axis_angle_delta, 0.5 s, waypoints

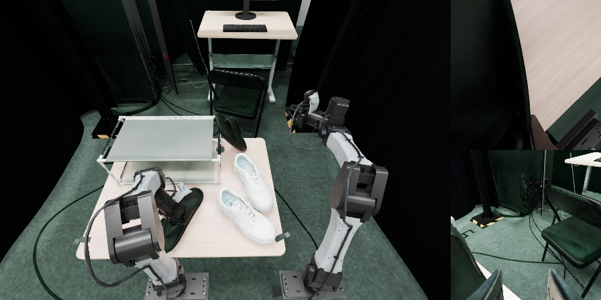R 593 -224 283, 75 64 -16, 65 -76 -1, 35. L 205 225 61, -25 -42 -87, -44 -76 49, 6. Camera -52 65 816, 63 -1 -78, -2 -100 0

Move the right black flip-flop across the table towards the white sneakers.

right position: 0.0 0.0 0.0; rotation: -0.37 -0.54 -0.76 0.1; gripper: 3.4
left position: -0.1 0.1 -0.9; rotation: -0.04 0.04 -1.00 1.2; gripper: 3.0
